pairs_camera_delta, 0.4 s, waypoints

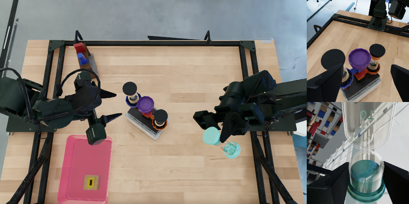R 159 92 551, -49 70 -53, 61 -16 -78, 35. L -107 9 600, 79 -8 61, 31 90 -29, 55. Camera 932, -1 -31 -95

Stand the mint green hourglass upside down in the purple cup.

R: position x=-90 y=-47 z=+16 rotation rx=+14.2 ry=-12.1 rz=+22.0 grip=-35 | L: position x=+0 y=+0 z=+0 grip=+1
